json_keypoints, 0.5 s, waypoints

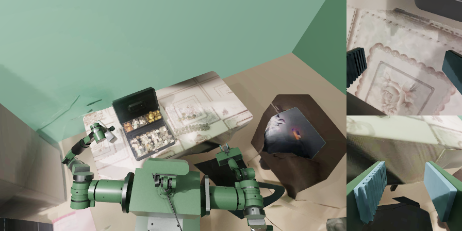R 393 -363 37, 84 8 -54, 27 -91 30, 41. L 408 411 90, 31 1 -95, -63 -75 -21, 86. Camera -160 -31 1245, 54 2 -84, 6 -100 1
{"right": {"points": [292.6, -372.2, 101.5, 385.1, -335.5, 28.0, 401.8, -390.8, 46.3]}, "left": {"points": [370.9, 409.4, 204.3, 375.0, 371.1, 78.9, 441.3, 450.6, 101.6]}}

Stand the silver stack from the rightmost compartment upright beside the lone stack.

{"right": {"points": [326.0, -318.6, 209.9, 387.3, -275.9, 111.7, 418.5, -321.5, 128.2]}}
